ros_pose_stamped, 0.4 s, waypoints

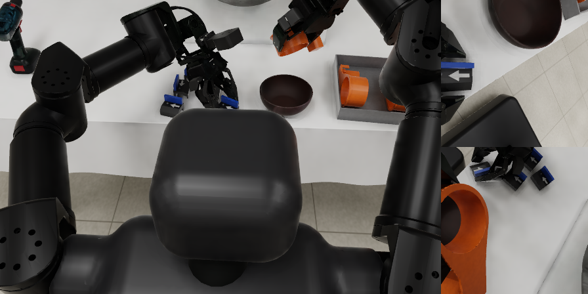R 586 -135 167, 25 33 -91, 57 -81 -14, 75. L 526 10 18, -30 -51 -81, -86 52 0, 51. Camera -216 -22 685, 68 5 -74, 5 -100 -2
right_pose: {position: {x: 0.5860, y: -0.1351, z: 0.1670}, orientation: {x: -0.936, y: -0.280, z: -0.169, w: 0.126}}
right_gripper: {position: 0.0751}
left_pose: {position: {x: 0.5265, y: 0.0096, z: 0.0185}, orientation: {x: 0.467, y: -0.828, z: 0.153, w: 0.270}}
left_gripper: {position: 0.0508}

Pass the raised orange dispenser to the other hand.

right_pose: {position: {x: 0.5798, y: -0.0919, z: 0.1663}, orientation: {x: -0.942, y: -0.207, z: -0.205, w: 0.167}}
right_gripper: {position: 0.0339}
left_pose: {position: {x: 0.5345, y: 0.0233, z: 0.0721}, orientation: {x: 0.467, y: -0.828, z: 0.151, w: 0.270}}
left_gripper: {position: 0.0531}
